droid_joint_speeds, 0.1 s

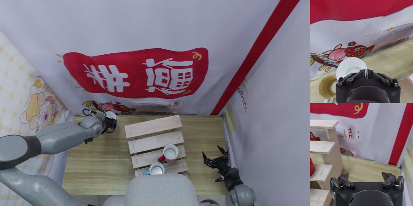R joints 45 -62 -107 138 40 -20 -17, 302 -329 215, 79 22 -57, 27 -96 1, 89. L joints -69 -51 128 -114 -125 14 -17, 493 177 223, 45 -23 -86, -45 -89 0, 7. Camera 62 -28 1397, 41 -2 -91, -5 -100 -1

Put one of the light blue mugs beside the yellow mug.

[0.00, 0.00, 0.00, 0.00, 0.00, 0.00, 0.00, 0.00, 0.41, -0.03, -0.21, 0.21, 0.01, -0.13, -0.16, 1.00]
